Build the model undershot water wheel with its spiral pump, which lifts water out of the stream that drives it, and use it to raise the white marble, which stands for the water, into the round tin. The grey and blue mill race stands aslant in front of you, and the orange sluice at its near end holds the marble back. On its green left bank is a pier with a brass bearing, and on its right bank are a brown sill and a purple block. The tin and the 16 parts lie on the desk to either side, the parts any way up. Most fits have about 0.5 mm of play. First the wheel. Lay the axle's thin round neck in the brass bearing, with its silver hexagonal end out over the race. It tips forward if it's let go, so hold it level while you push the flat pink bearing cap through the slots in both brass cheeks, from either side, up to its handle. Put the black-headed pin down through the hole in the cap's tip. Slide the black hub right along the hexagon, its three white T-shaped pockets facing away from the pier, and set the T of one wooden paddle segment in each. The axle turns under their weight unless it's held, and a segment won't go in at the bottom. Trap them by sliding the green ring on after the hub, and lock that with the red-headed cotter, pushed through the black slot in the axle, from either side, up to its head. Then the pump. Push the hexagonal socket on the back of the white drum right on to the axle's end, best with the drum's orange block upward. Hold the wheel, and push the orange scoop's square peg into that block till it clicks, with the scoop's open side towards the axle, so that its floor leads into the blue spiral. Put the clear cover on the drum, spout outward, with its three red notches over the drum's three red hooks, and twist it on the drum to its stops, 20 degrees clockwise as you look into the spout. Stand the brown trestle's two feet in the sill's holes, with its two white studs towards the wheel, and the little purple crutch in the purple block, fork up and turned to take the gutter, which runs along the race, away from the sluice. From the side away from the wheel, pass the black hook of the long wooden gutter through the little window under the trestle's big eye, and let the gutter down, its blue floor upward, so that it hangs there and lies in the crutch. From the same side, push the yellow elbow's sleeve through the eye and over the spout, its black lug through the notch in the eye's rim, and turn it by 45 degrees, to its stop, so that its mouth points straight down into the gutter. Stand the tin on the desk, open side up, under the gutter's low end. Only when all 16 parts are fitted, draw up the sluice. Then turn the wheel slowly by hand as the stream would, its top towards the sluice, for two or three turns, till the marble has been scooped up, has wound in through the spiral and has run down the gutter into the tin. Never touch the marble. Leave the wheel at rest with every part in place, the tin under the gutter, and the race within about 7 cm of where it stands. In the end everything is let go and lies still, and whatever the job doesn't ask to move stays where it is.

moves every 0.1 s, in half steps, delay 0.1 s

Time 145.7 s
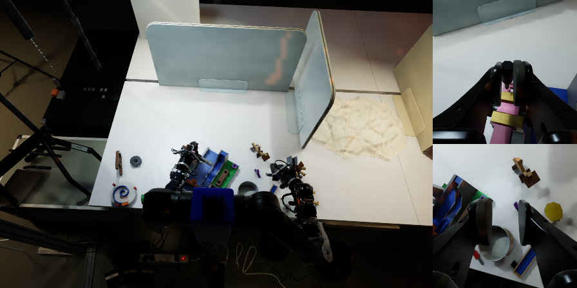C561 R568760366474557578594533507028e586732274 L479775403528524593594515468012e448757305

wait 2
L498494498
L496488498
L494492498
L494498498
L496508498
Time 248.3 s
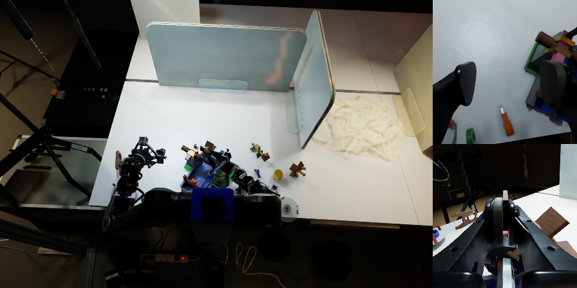C561 R491768390422474556554516583005e556750325 L437763385521571567598482487070e415740300

hold
R500500500500500500514
R500500500500500500510
R500500500502500500507
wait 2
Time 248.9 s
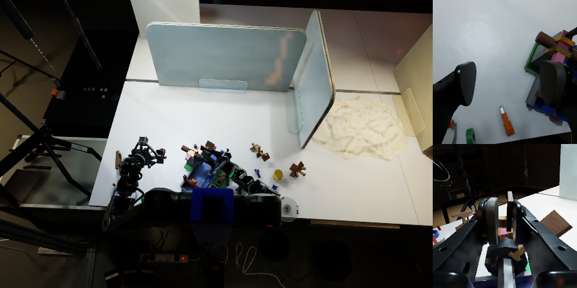C561 R491768390422473556554515583015e556750325 L437763385521571567598482487070e415740300

hold
R518488509
R539478519
R555468524
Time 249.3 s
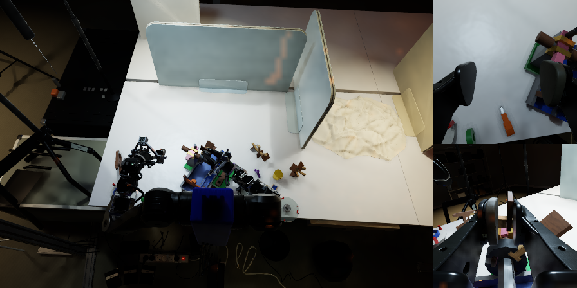C561 R493767390421473555553516584015e558749326 L437763385521571567598482487070e415740300

R559466528
R537476517
R518488509
R506496502
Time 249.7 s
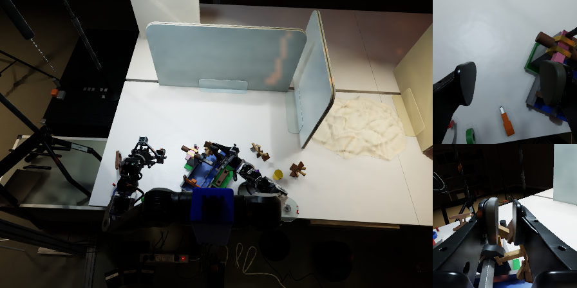C561 R500763393421474556553515583015e563747326 L437763385521571567598482487070e415740300

R504496502
R504496502
R504498502
R504498502
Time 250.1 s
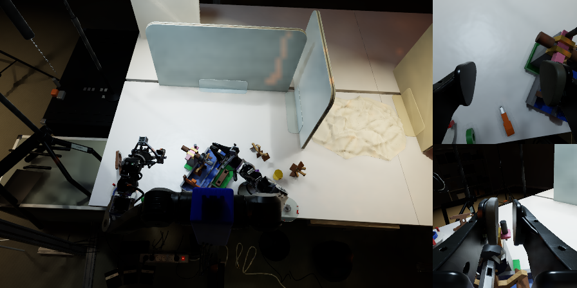C561 R500763394421473555553515583015e563747326 L437763385521571567598482487070e415740300

R504498502
hold
hold
hold
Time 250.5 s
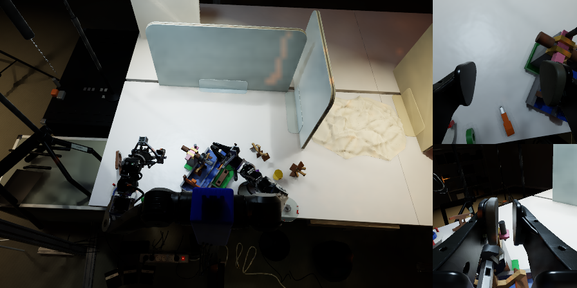C561 R500763394421473556554515583015e564747326 L437763385521571567598482487070e415740300

hold
R518508495494510492500
R538514493488520486500
R568520486479532479500
R583530479475538471500
R593528475475542469500
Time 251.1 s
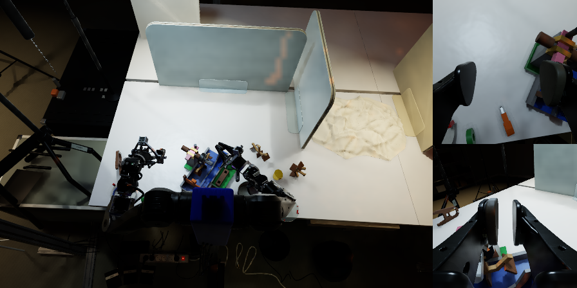C561 R508764394430488570568515571015e571746319 L437763385521571567598482487070e415740300

R595530475473542469500
R593530473471542469500
R591530475473542469500
R589528475475542471500
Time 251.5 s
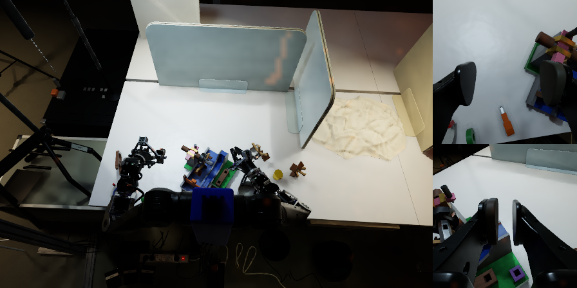C561 R527769392454516588589508545015e581742309 L437763385521571567598482487070e415740300

R589526475473542471500
R589526477473542469500
R589522479475542469500e503500478
R589522481475542469500e493508482
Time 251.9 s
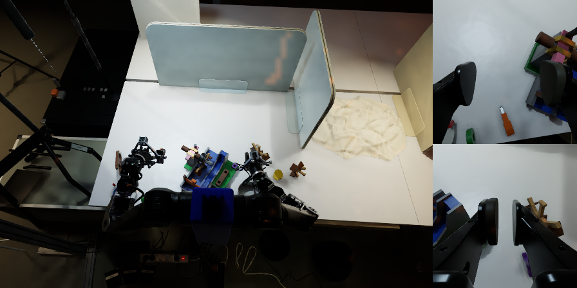C561 R547775388492541591599490513015e585739304 L437763385521571567598482487070e415740300

R589524479475544471500
R581526479475544473500
R582522483477542473500
R582518487477544473500
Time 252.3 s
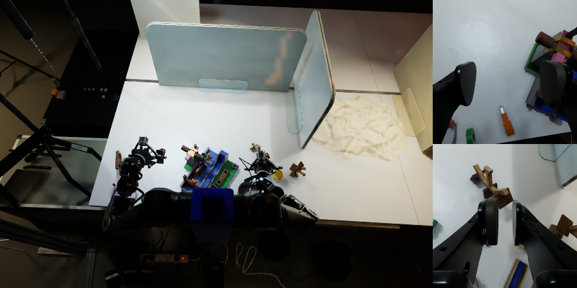C561 R565780384529554579594468488015e583741303 L437763385521571567598482487070e415740300

R588524483475546473500
R583528479475546473500
R584524485477544471500e459526527
R584522487477544473500
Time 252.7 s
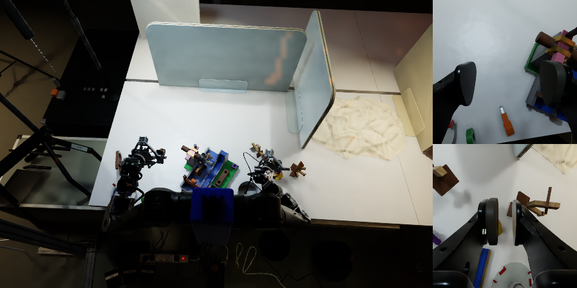C561 R584784381563555555577445468015e577746306 L437763385521571567598482487070e415740300

R582524485475544473500
R568518490481538477500e455518539
R552512496485530480500e451520534
R520514497492516494500
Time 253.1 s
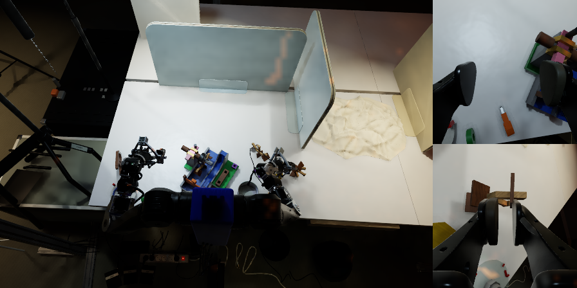C561 R599787378583547529556427460015e571748312 L437763385521571567598482487070e415740300

R502510498496506500500
R496504500
hold
R498504500
hold
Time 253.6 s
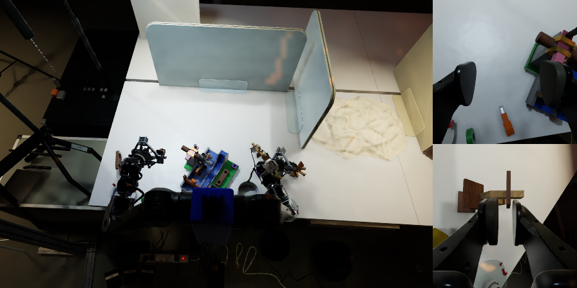C561 R599788378584548526555427459015e568749314 L437763385521571567598482487070e415740300

hold
hold
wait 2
R518504505
R536510511500502500500
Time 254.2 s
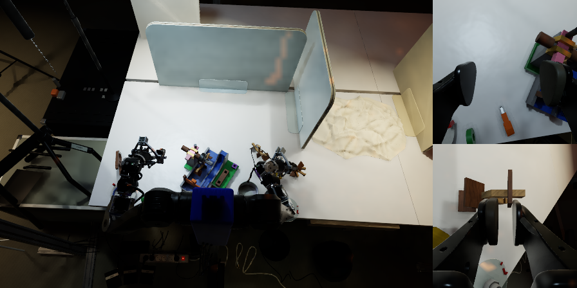C561 R600789379584548527555427460015e568750314 L437763385521571567598482487070e415740300

R542512509
R540508507e480508509
R534508505e474510505
R522518499
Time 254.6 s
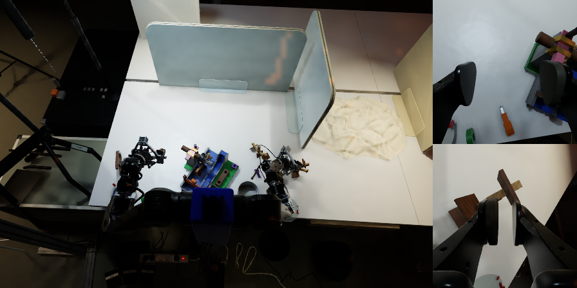C561 R607790381584547527554426459015e567749316 L437763385521571567598482487070e415740300

R508518496498502502485
R504506498500502500485
R500500500500500500495e486506500
Re486506498
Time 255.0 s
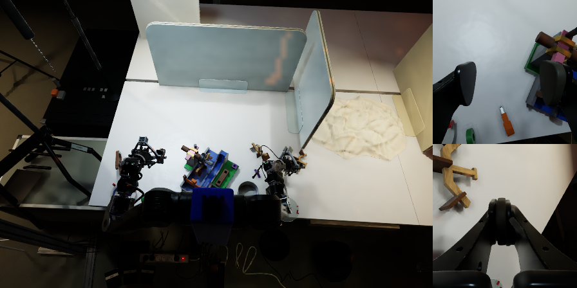C561 R609791381585547526553426459000e565750317 L437763385521571567598482487070e415740300

R498504498
R498504498
hold
hold
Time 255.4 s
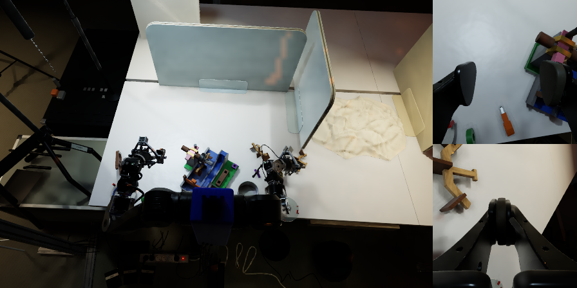C561 R609791381584547525554427458000e564751316 L437763385521571567598482487070e415740300

hold
R498474500
R498450500
R484418502502492502500
R474402499502486502500e515500468
R450396500502478504500e507504466
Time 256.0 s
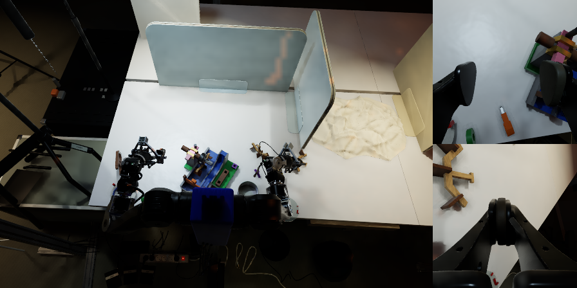C561 R605778382582549529557427462000e566751314 L437763385521571567598482487070e415740300

R432404496500474508500
R408428497500464510500
R394446497500458512500
R378476496496452514500e459522469
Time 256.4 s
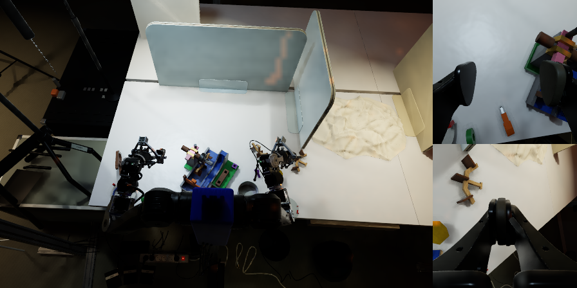C561 R588763381570555546569432476000e565752309 L437763385521571567598482487070e415740300

R374486496498452514500e443526472
R368502494497454518500
R370504494497454518500
R370504494496452516500
